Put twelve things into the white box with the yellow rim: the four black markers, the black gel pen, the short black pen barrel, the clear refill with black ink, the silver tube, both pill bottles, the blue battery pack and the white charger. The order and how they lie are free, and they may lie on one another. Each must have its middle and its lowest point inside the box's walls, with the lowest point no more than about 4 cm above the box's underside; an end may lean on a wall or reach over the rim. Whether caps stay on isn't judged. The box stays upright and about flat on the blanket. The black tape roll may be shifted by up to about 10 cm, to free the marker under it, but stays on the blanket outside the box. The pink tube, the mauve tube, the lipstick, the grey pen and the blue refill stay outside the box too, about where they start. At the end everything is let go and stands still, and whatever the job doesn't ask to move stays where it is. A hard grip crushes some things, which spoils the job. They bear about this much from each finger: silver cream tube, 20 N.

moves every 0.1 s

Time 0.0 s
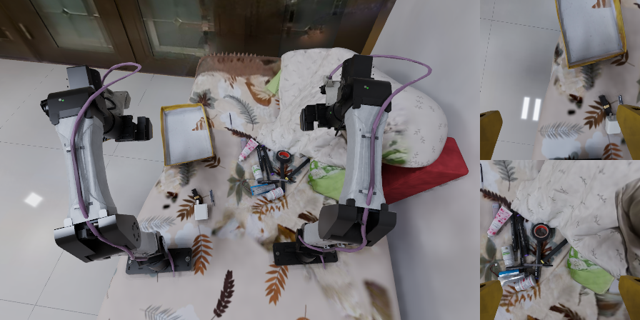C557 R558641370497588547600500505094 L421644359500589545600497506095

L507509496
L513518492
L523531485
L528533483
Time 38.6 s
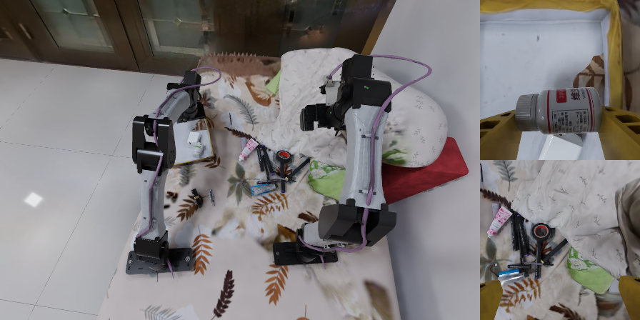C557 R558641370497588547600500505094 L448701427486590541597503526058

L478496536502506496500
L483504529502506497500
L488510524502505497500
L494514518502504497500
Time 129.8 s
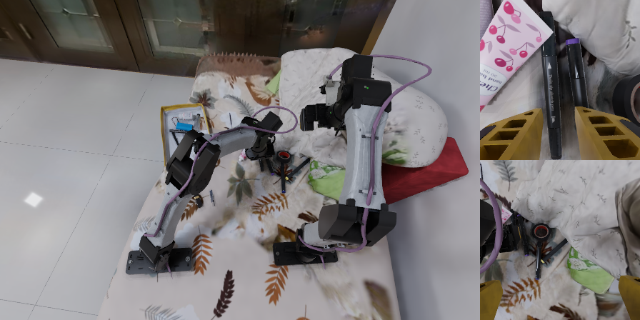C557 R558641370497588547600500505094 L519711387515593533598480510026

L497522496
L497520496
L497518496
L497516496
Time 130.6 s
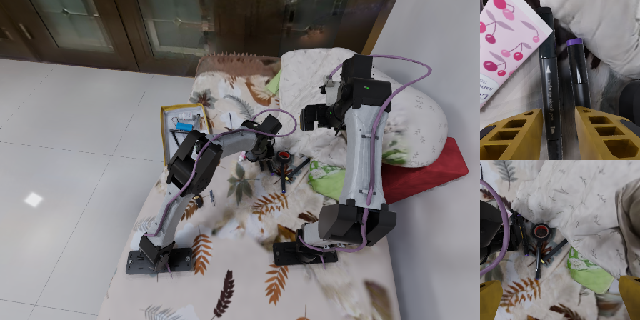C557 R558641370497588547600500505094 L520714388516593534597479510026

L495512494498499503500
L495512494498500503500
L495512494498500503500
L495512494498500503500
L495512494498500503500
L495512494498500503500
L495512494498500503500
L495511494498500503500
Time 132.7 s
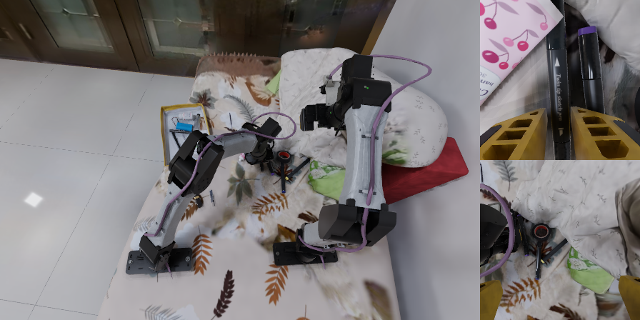C557 R558641370497588547600500505094 L519718386514594532598482510017

L499500499500500500491
L500499500500500500493
L500499500500500500494
L500499500500500500495
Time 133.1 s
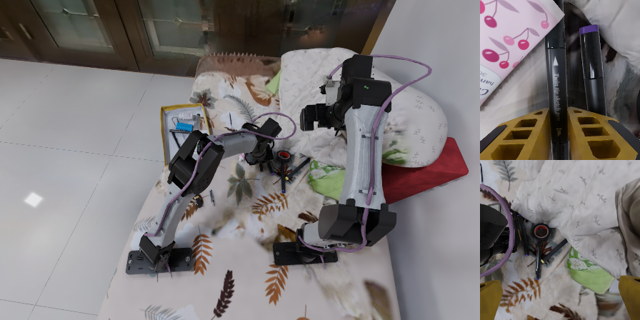C557 R558641370497588547600500505094 L519718386514594532598482510013

L500499500500500500495
L500499500500500500506
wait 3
L503498491
L506497481
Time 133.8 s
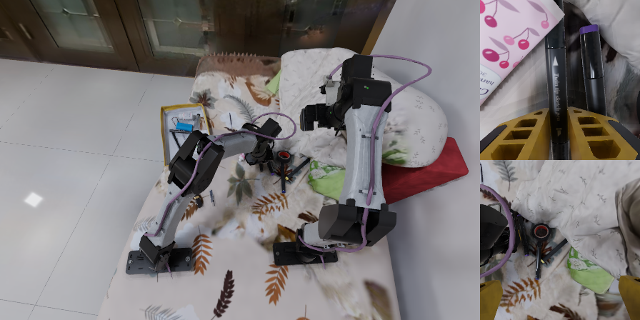C557 R558641370497588547600500505094 L519718386514594533598482511013

L510484470
L513471460
L503450467498499500500
L490429482500496499500
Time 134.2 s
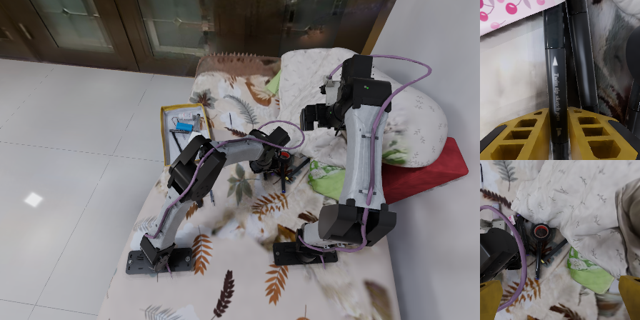C557 R558641370497588547600500505094 L522716375511595530599486509014

L460433504502492499500
L438445520503489500500
L420466525502488502500
L413484522500489505500
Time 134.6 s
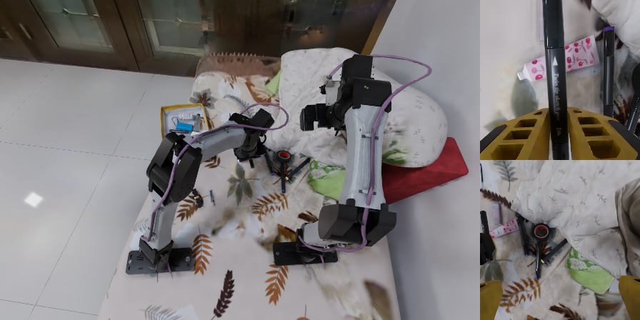C557 R558641370497588547600500505094 L504701380506595531597486522014

L418492518499492506500
L426489517501494505500
L432484518503495503500
L435481518503496503500
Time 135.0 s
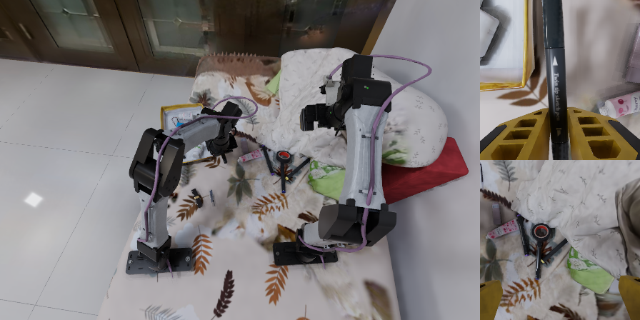C557 R558641370497588547600500505094 L481703386497596527595494532014

L439481519504496503500
L442483518503497503500
L447484515503497503500
L450484514502497503500
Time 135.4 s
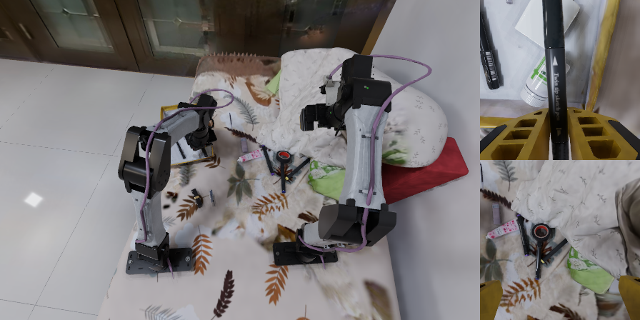C557 R558641370497588547600500505094 L462702392492596526592497539014

L455486514503498502500
L458488515503498502500
L466495515503498502500
L473503516503498502500
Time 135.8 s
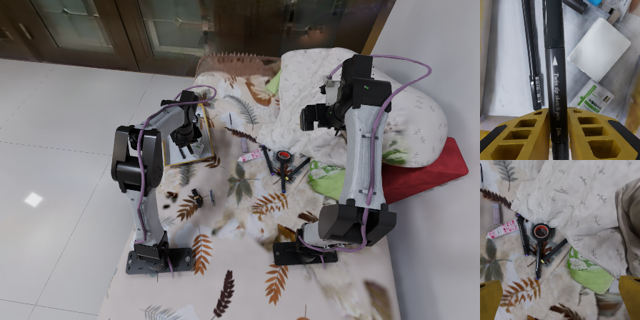C557 R558641370497588547600500505094 L447702395488596524590500545014

L483512514503499502500
L489517513503500501500
L493516512504501500500
L495516509503501500500
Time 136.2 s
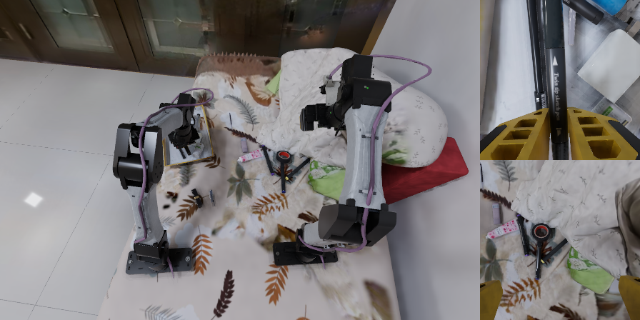C557 R558641370497588547600500505094 L444708397486596524589501545014

L495513507
L496510507
L496505506
L496502505
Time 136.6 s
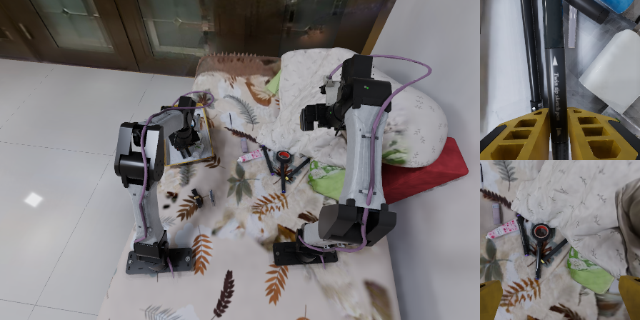C557 R558641370497588547600500505094 L444711398486596525589501545014

L496501504
L496501503
L496500503
L496500503
L496500503
L496500503
L496500503
L496500502
L496500503
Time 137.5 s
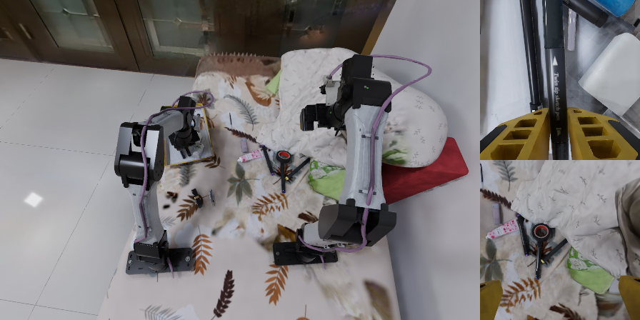C557 R558641370497588547600500505094 L444711398486596526589501545014

L497500502
L498500502
L499501501
L499500501
L499500501
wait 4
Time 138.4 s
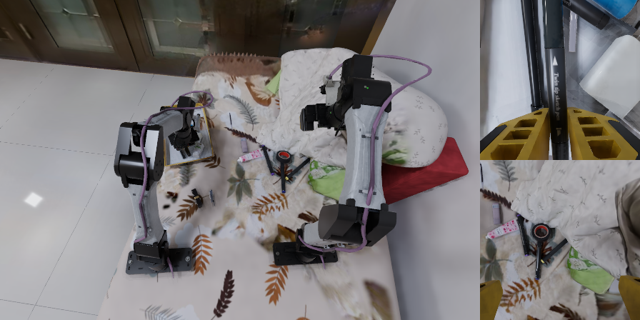C557 R558641370497588547600500505094 L443711398486596526589501545014

hold
hold
hold
hold
hold
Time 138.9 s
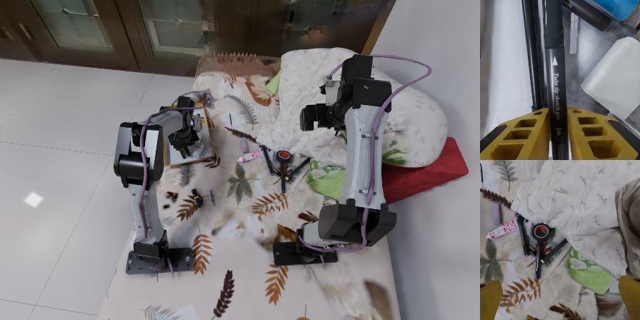C557 R558641370497588547600500505094 L443711398486596526589501545014

L500499500501500500514
L500499500500500500512
L500499500500500500508
L500498501
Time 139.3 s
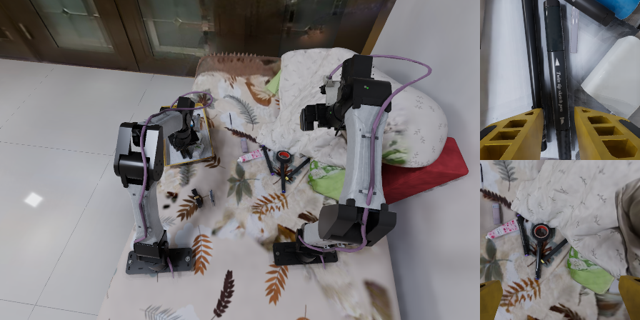C557 R558641370497588547600500505094 L443712398486596526590501545025

L500498501
L500498501
L502485499
L503473497
L518461495501501499500
